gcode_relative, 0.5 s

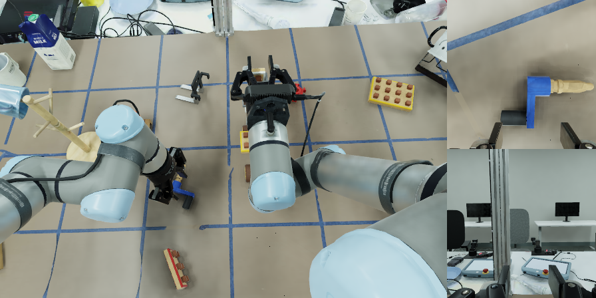R 616 -83 300, 100 1 -1, 1 -100 0, 43. L 408 133 73, -7 -16 -98, 94 -33 -2, 62. Camera 177 -20 802, 42 4 -91, -2 -100 -5

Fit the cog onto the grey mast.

T1 G91 G1 X0.0 Y0.0 Z0.0 A0.0 B0.0 C0.0 S43.0
T2 G91 G1 X5.1 Y-1.8 Z0.5 A-0.4 B-0.4 C-0.8 S81.5
